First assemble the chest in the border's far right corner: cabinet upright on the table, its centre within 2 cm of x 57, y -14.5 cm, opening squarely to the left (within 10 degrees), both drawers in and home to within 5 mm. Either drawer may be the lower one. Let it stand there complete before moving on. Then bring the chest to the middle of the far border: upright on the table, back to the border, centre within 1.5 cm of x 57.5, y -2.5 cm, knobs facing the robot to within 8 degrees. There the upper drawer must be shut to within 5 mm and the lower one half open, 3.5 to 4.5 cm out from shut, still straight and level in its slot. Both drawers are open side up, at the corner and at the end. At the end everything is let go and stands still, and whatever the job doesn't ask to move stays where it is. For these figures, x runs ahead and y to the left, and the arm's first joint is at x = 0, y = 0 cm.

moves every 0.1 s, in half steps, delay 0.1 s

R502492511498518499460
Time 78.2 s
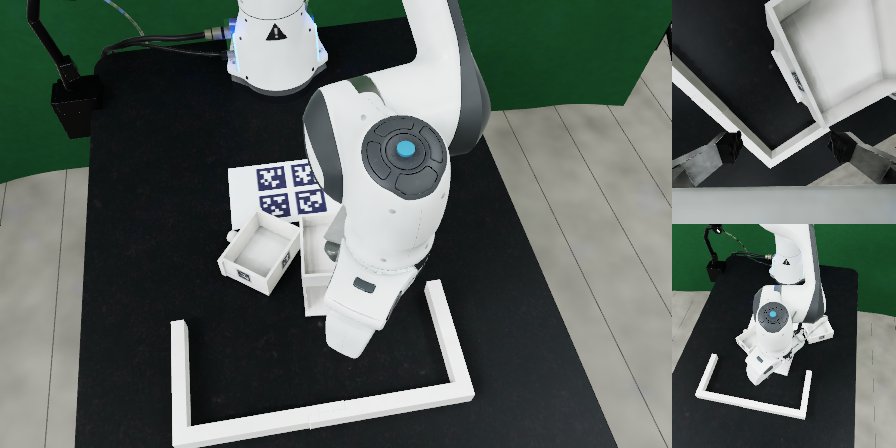C557 R512663332498600510545492589080e482538414

R504484523496536499460
R507474539494558500470
R508464552492572499490
R510462566491580501500
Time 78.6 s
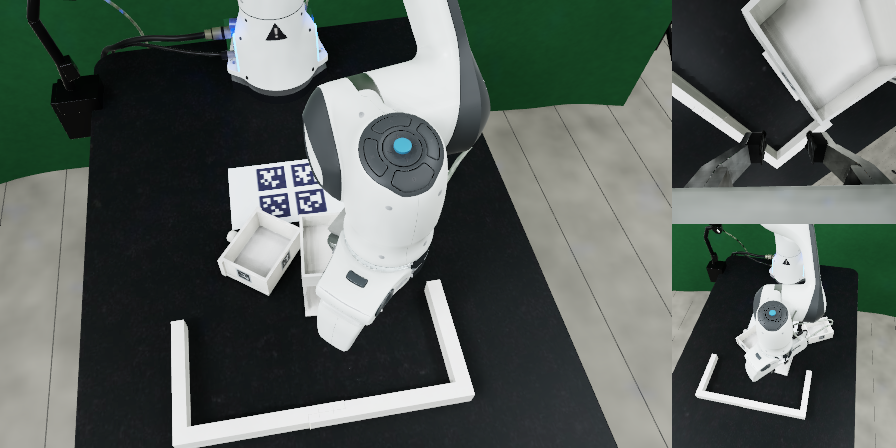C557 R513662334500600509563493577036e482536416

R509464572489584502500
R507472577488586504500
R506478581488586504500
R505482577490582503500
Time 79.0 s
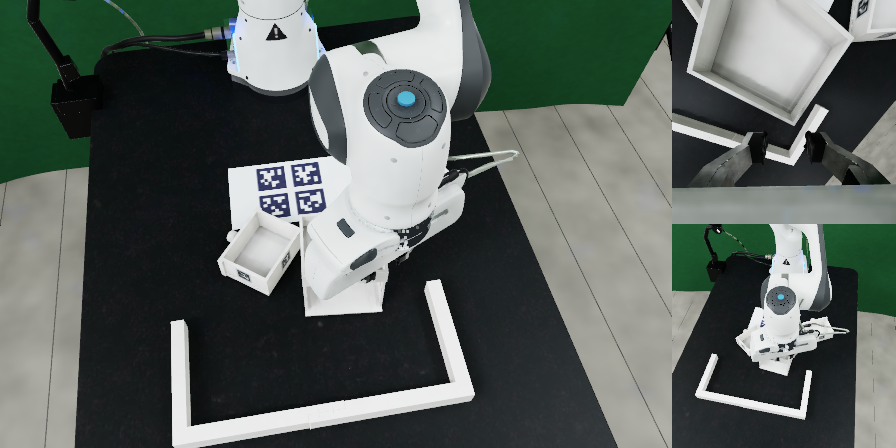C557 R515660342501600505589497546036e483532423

R503484572490574503500
R500484558491562501500
R499484549493550502500
R496484533493532502500
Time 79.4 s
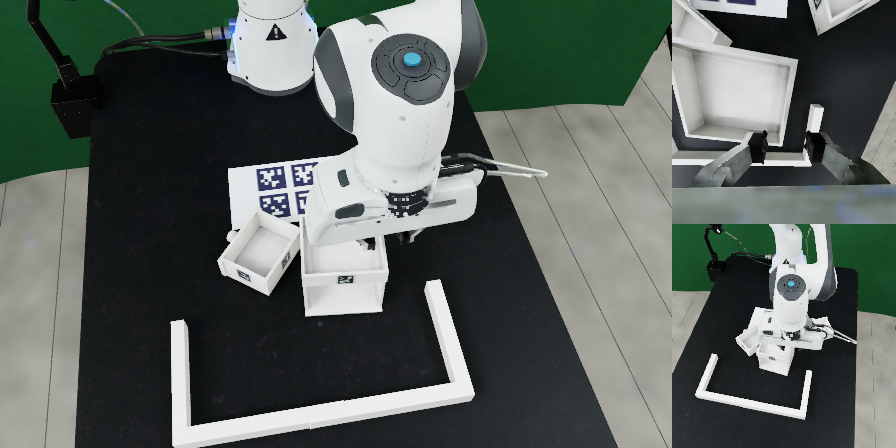C557 R516660350501600503599499515036e484530428

R496486522495518502500
R495486513495510502500
R496488511496506500500
R495488509496504500500
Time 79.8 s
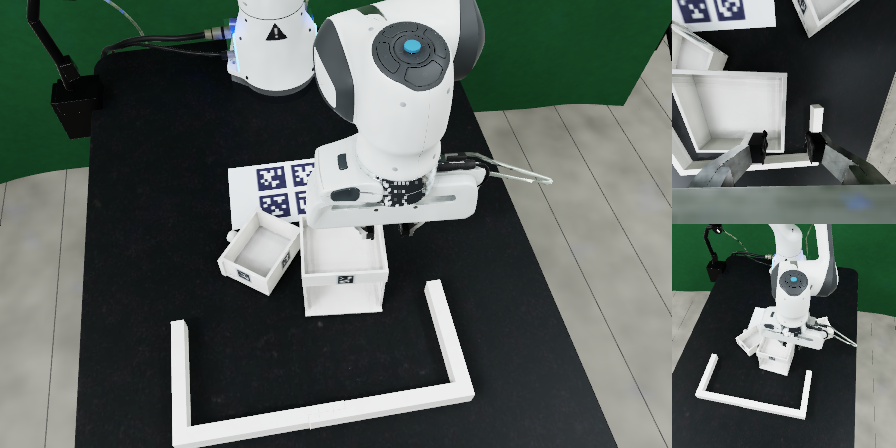C557 R516659352500600502600499508036e484529430

R496490509
R496490509
R499492508
R500494504
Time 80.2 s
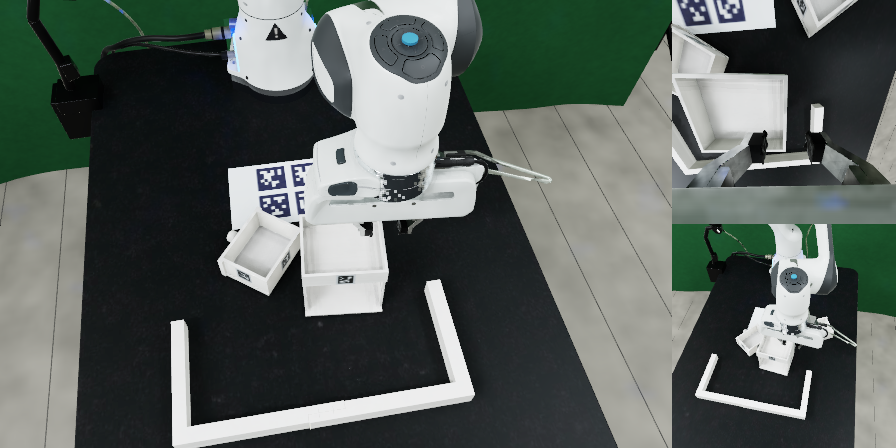C557 R515658353500600501600500506036e483528432

hold
hold
R499504497
R499504497
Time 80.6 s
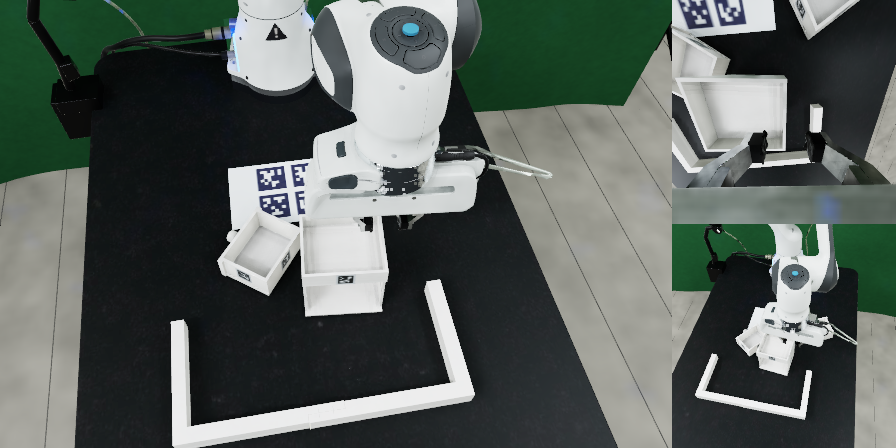C557 R515658353500600500600500506036e483528433

R499504497
R501504498
R501504498
R501504498
R501504498
R501504498
R501504498
R501504498
R501504498
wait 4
R501498496
hold
R501516496
R501532498
R501532498
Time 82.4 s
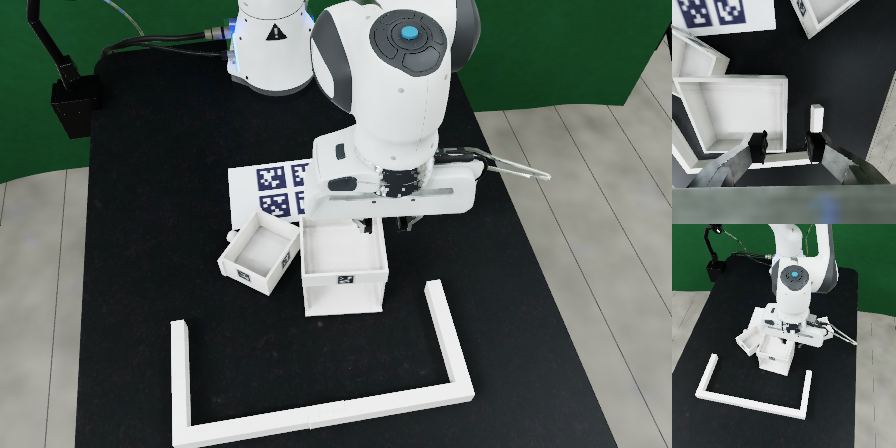C557 R515659353500600500600500506036e484528431

R500538500
R501536498
R499532497
R499524497
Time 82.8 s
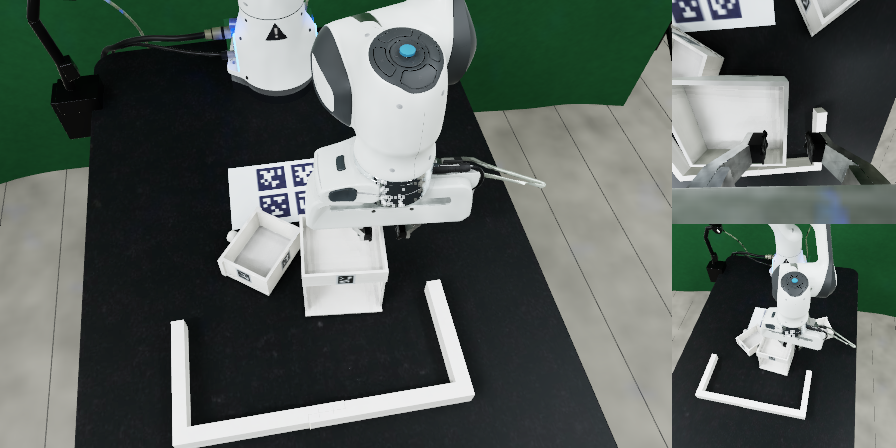C557 R515664354500600500600500507036e485530428

R500520496
R500518496
R500518496
R498520495
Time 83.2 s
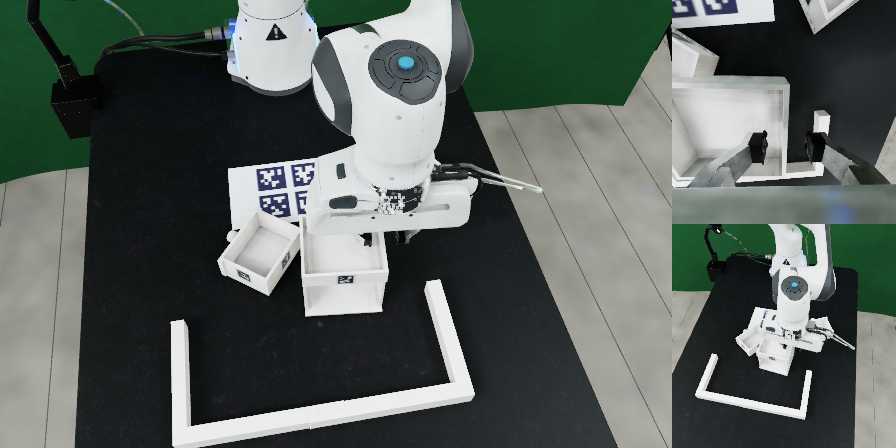C557 R516667354500600500600500507036e486531425

R497520497
R498516495
R498510495
R498504495
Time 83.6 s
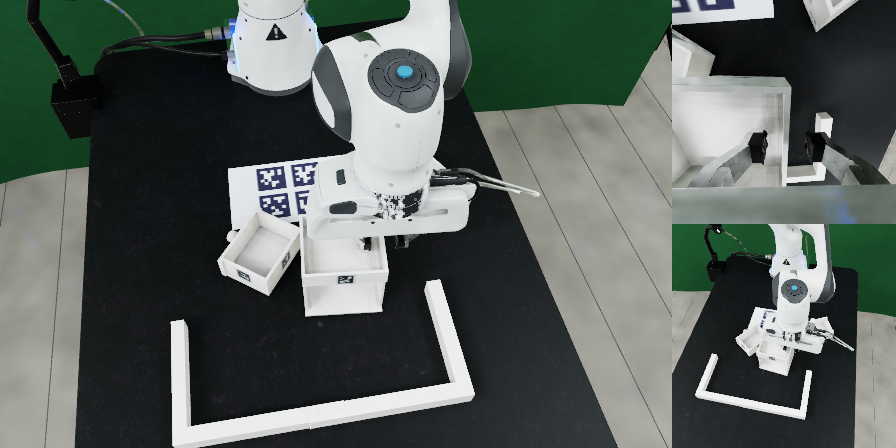C557 R516670354501600500600499507036e486532424

R497500497
R497500497
hold
hold
hold
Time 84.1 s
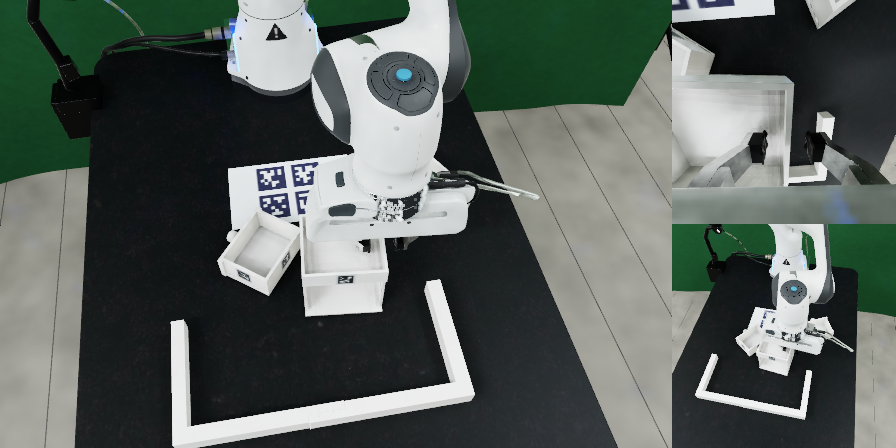C557 R515670353500600500600500507036e486533423

hold
hold
R502500501500500500463
R502500501500500500463
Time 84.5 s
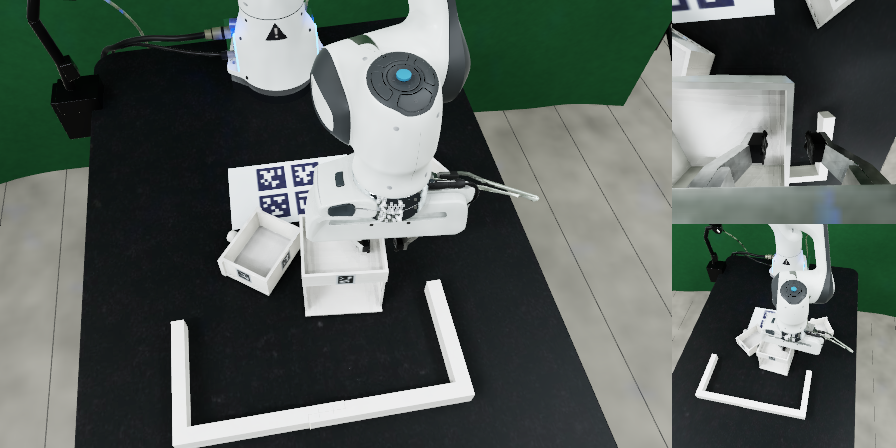C557 R515670353500600500600500506021e486533423

R502500501500500500479
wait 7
R502474501
R502448501500498500497
R500420500500482500497
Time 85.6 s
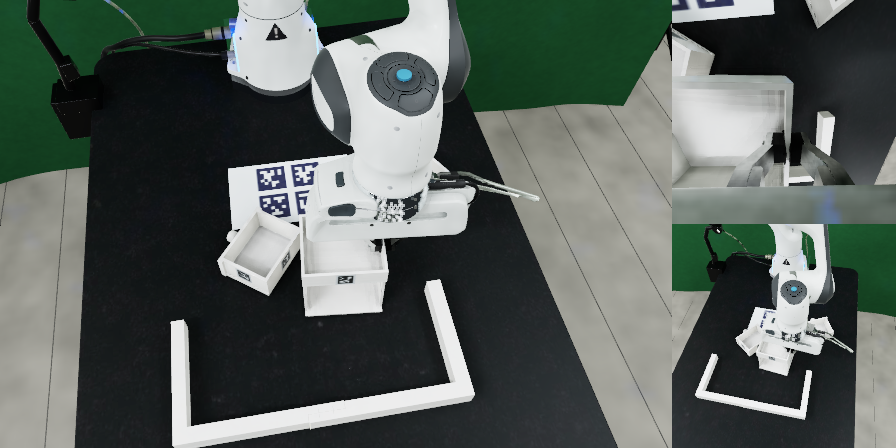C557 R516669353500600500600500506004e486532425

R495398502502466501497
R482400504502452501497
R469410503502444501497
R451432499504440501497
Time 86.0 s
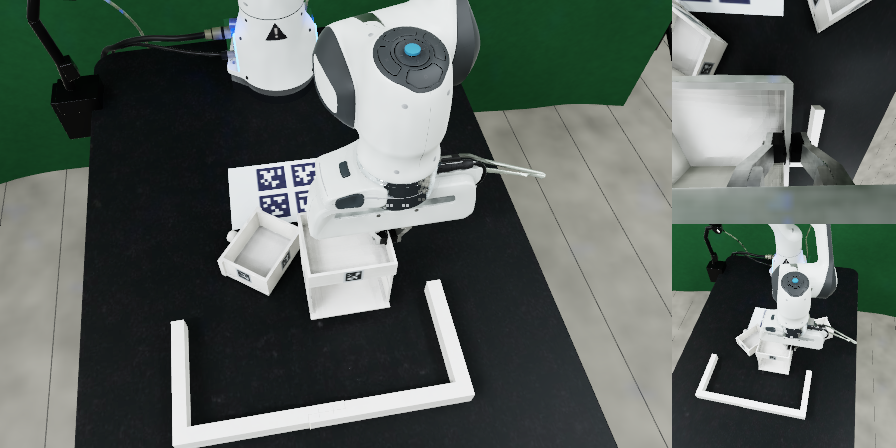C557 R516659350500600498597500524004e484529429

R439450497504438501497
R428466492504438500497
R423474488504438500497
R420478485504440500497
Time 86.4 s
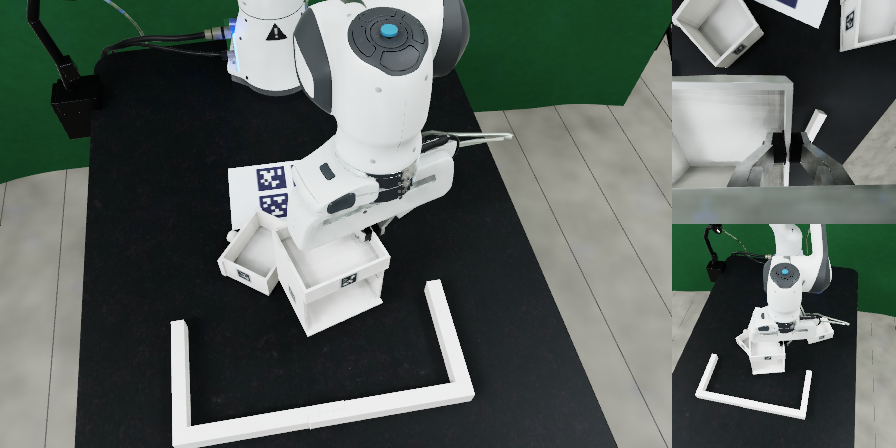C557 R507655348499600498586502551004e481527432

R419478483504440500497
R420478481505440498497
R422478479505438498497
R424480476505438498497
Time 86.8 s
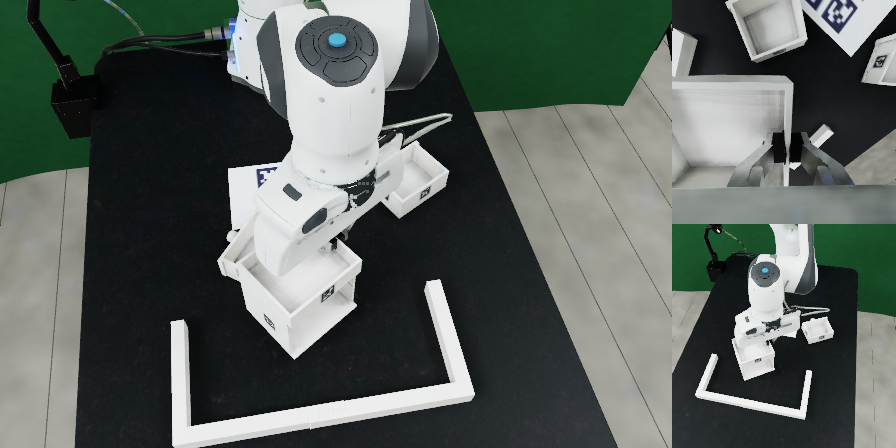C557 R496654344498600498568502573004e478527432

R424482474505438498497
R424484474505440498497
R425486472506440496497
R428488471506440496497
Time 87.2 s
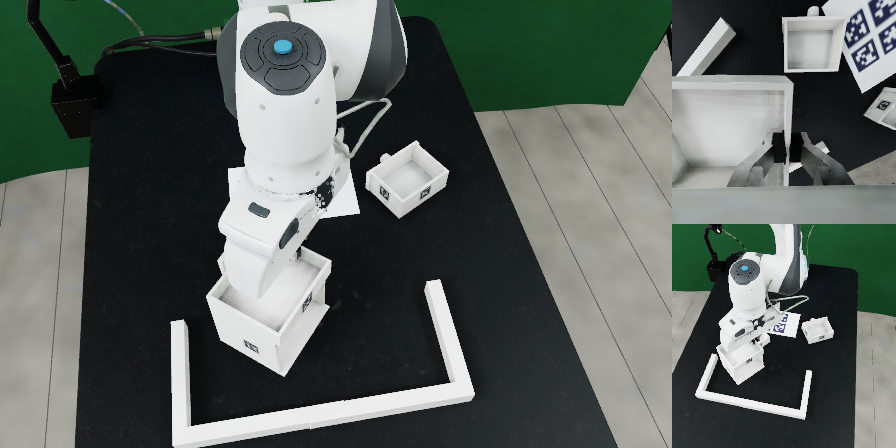C557 R485653340497600498544503590004e476528431

R428490471504440495497
R430490470504442495497
R430490470504442495497
R430490470506444496497
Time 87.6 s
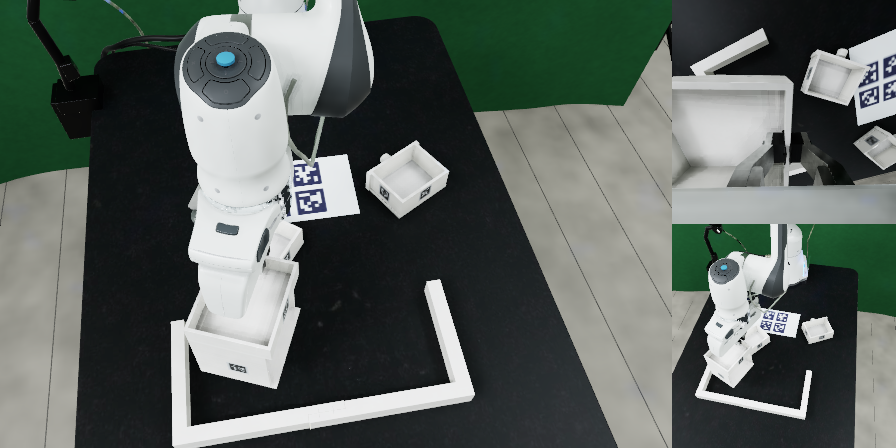C557 R474652336497600498516502599004e473529429

R432490470506444496497
R440500473504450495497
R449510477504458495497
R466524483505470493497
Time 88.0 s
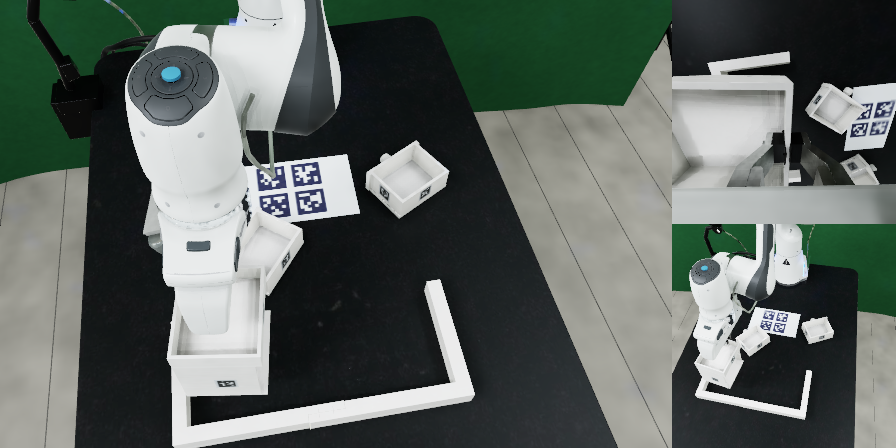C557 R465653332497600499492501600004e471530425

R479532488505482493497
R488536491502490494497
R493538491500494494497
R493538489498494495497
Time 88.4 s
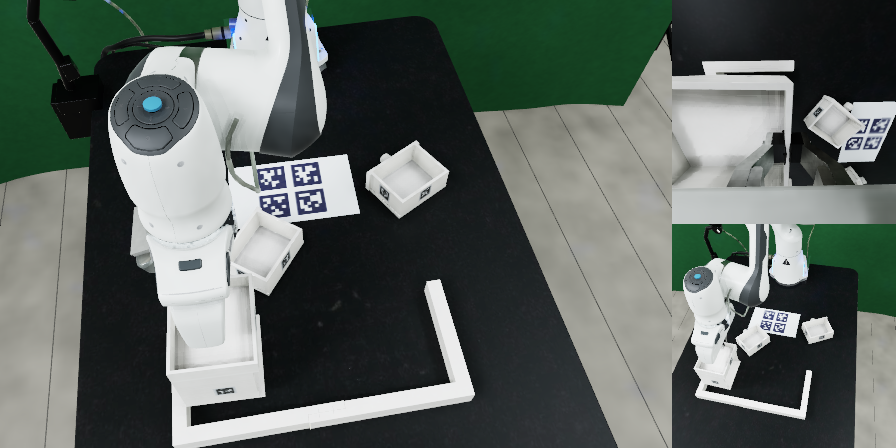C557 R463659332497600501486498599004e470533421

R492536488498496495497
R492534488498496495497
R489530489498496495497
R489522489496496494497
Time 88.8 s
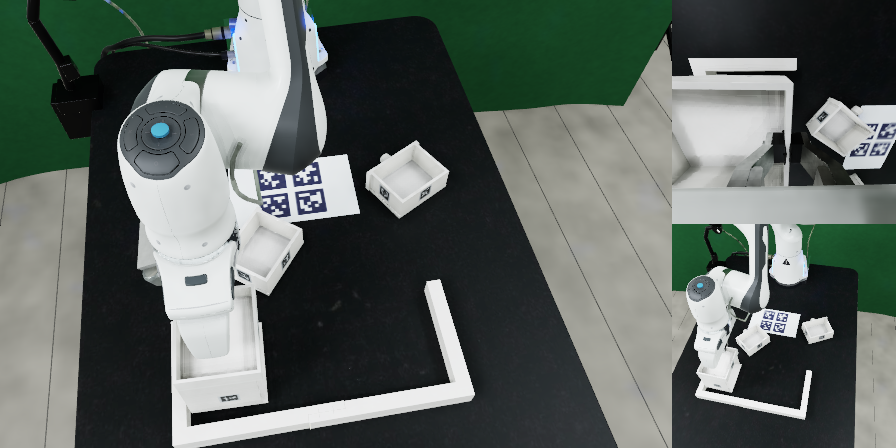C557 R463665332497600502486498599004e470535417

R487518489496496494497
R486512491496496494497
R488508491496498494497
R488508491498498495497
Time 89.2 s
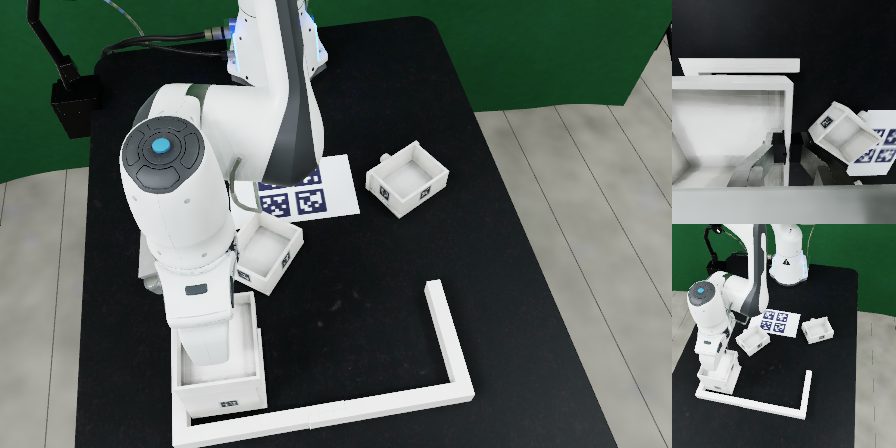C557 R462669331497600501485498599004e469537414

R488510491498498495497
R490506492498498495497
R490506492498498495497
R491504495498498495497
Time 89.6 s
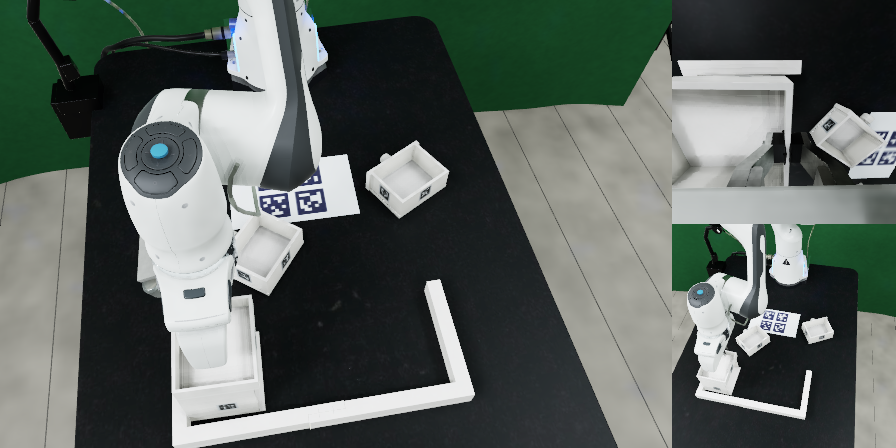C557 R461669331497600501485498599004e469538414

R491504495498498495497
R491504495498498495497
R491504495498498495497
R493504497
R494502498
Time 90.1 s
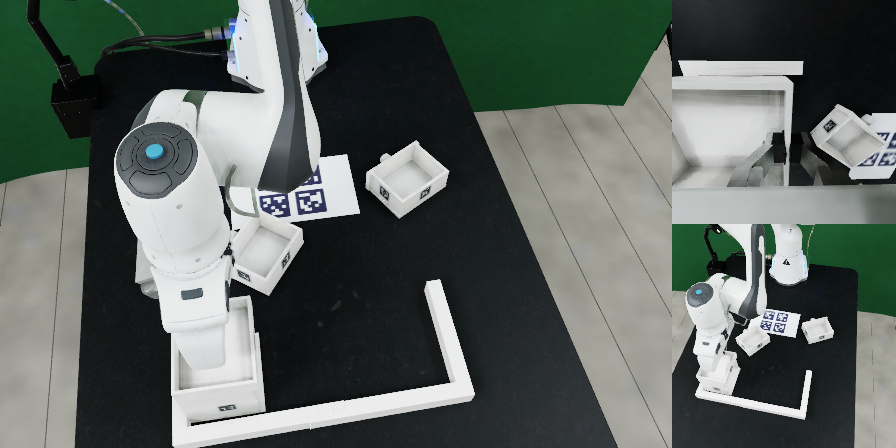C557 R461670330499600500485499599004e469538413

R496502499
hold
hold
hold
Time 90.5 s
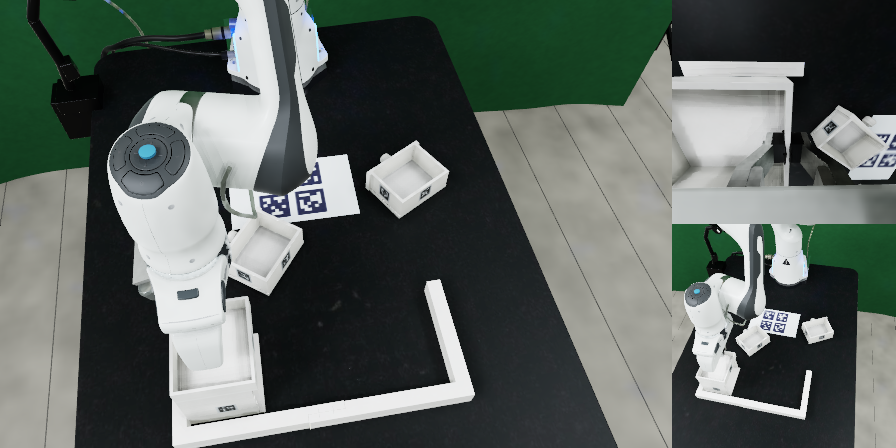C557 R460670330500600500484500599004e468538413

hold
R499500497500500500532
R499500497500500500532
R500500500500500500523
R506498502
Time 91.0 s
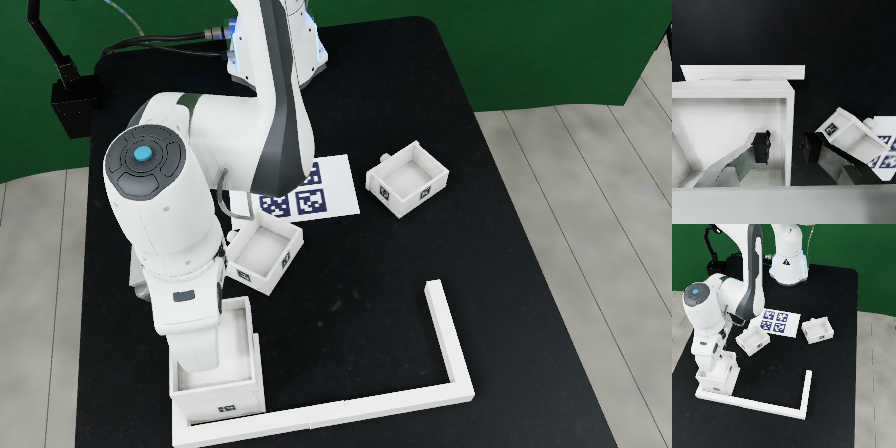C557 R459670330500600500485500599035e468538413

R509496504
R509494504
R507494503
R505470504
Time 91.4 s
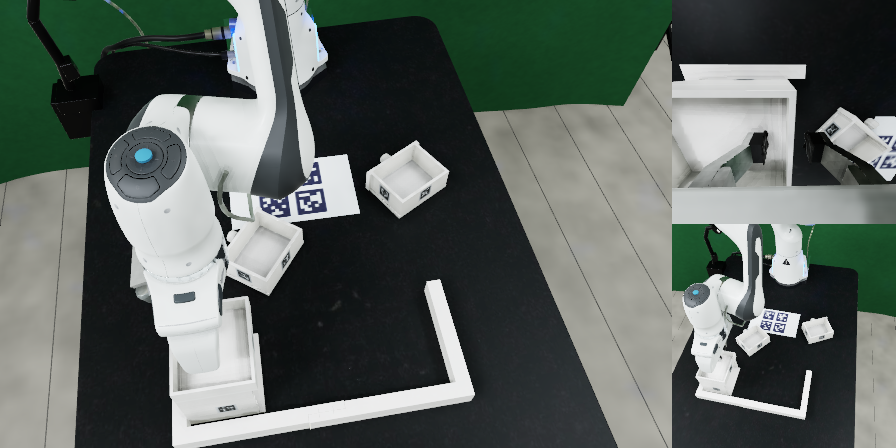C557 R460671330500600500485500599035e468538413

R503446503
R519426524500508500500
R536414547503516499500
R556430574505526498500
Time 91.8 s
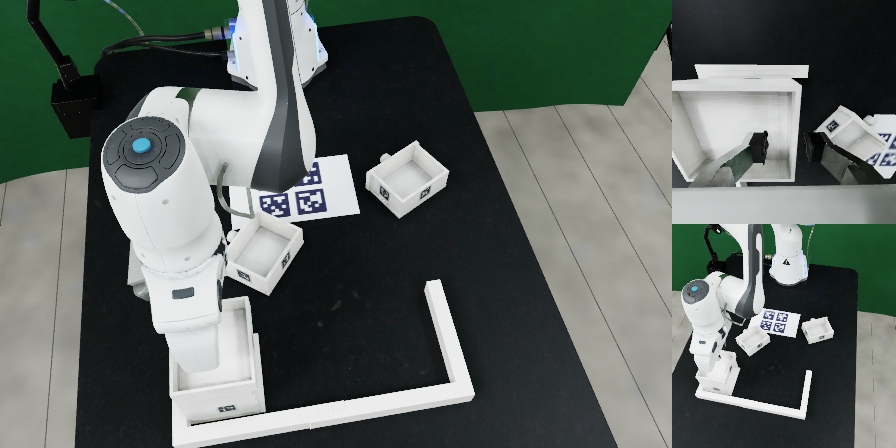C557 R461665329500600498486502599035e468536416

R567450595505532498500
R573470606505536498500
R556482591505530498500
R553486588503530499500
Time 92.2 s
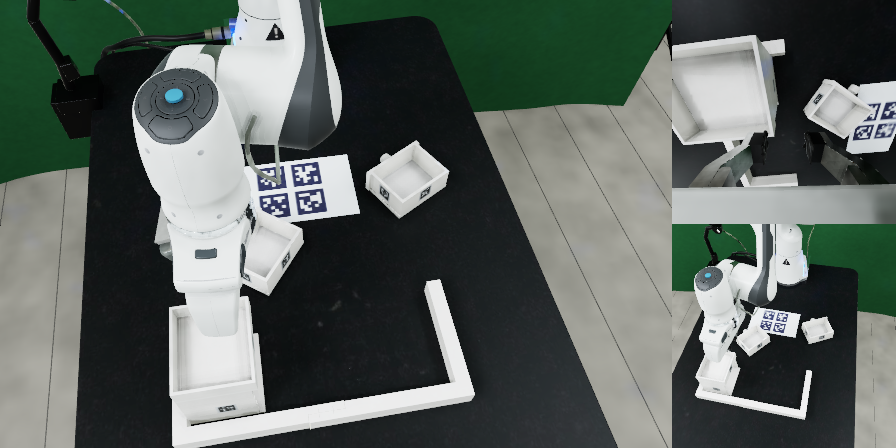C557 R471660339501600500499500600035e471531425

R553488586501532498500
R560488591498536499500
R550488576498530499500
R553486580496532499500
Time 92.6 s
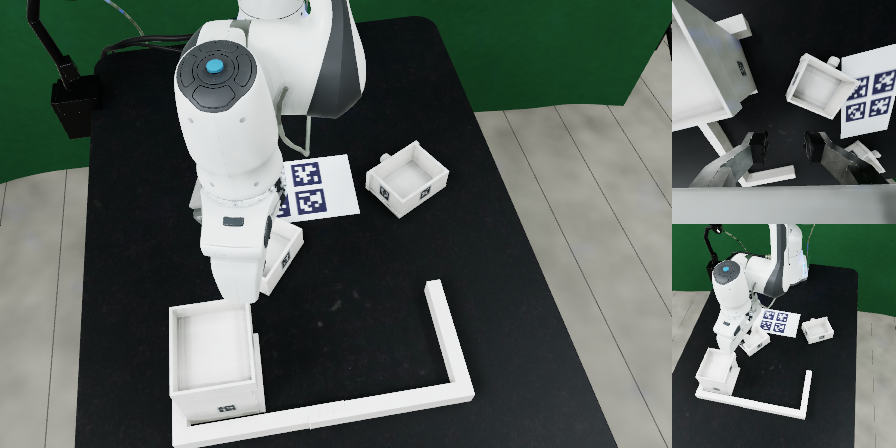C557 R478660349502600501513499599035e473528431

R555484580496534499500
R561484589496536499500
R550486576498530499500
R552486579498530499500
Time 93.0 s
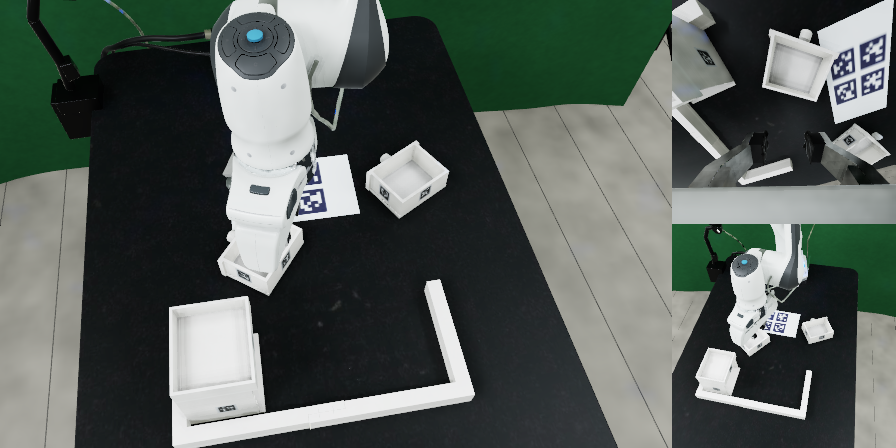C557 R486660358503600500526499596035e475526437

R552486579496534499500
R558488586496536499500
R547488573496530499500
R549498574496530499500
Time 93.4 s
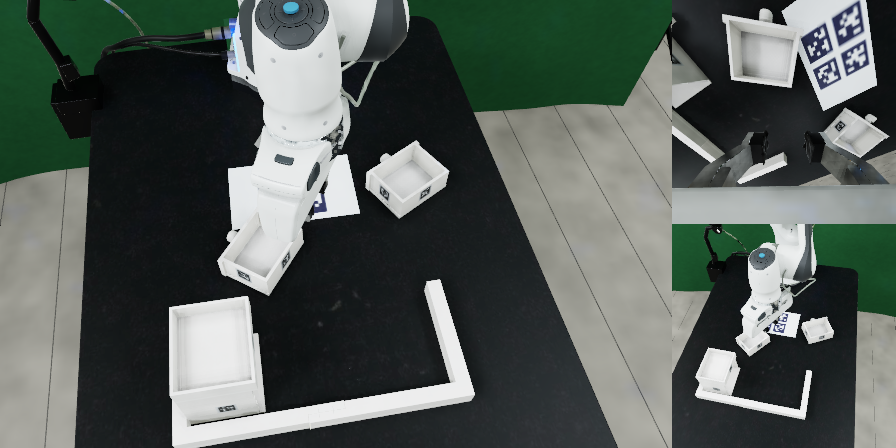C557 R494660367503600500539499592035e477524442

R549506574496534499500
R547512573496534499500
R550526576496536499500
R551534575496536499500
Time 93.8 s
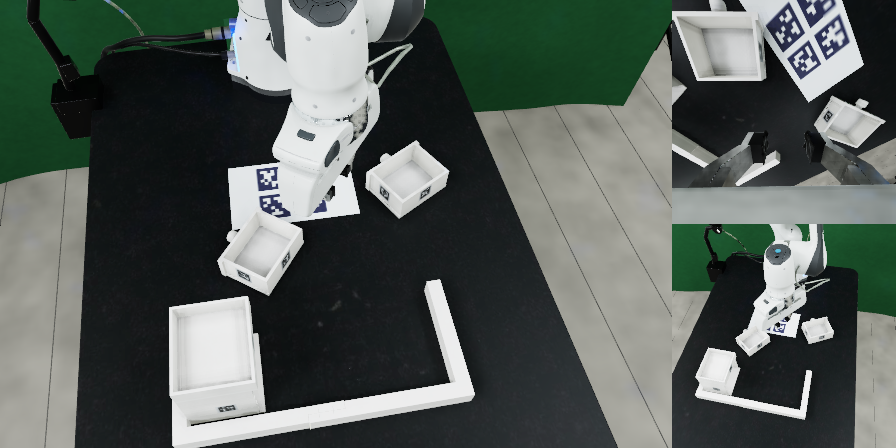C557 R502663376504600498552499585035e479523445

R538528559498530499500
R538538557498530499500
R540546553498530499500
R533540544500524500500
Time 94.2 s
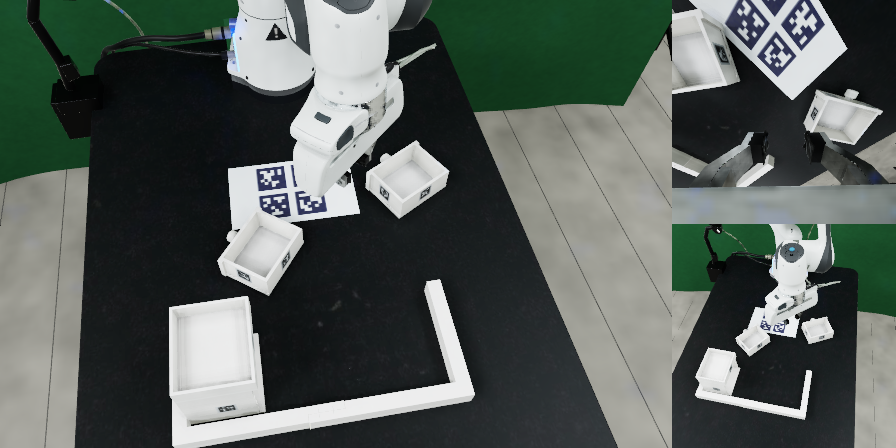C557 R507667383504600496564501577035e481524443

R534542547501522498500
R531540542501522498500
R530536539501520498500
R525534537500518500500
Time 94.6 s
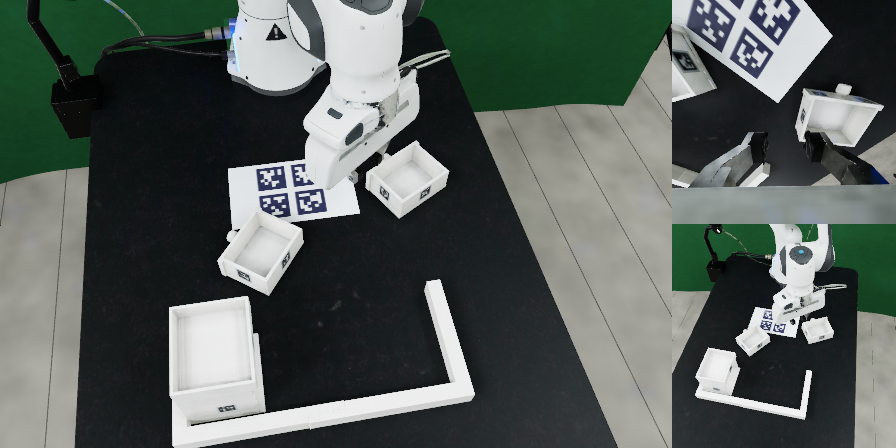C557 R512672389505600495571500571035e483526438

R515524527500514500500
R512520524500512500500
R509516521500510500500
R509516521500510500500
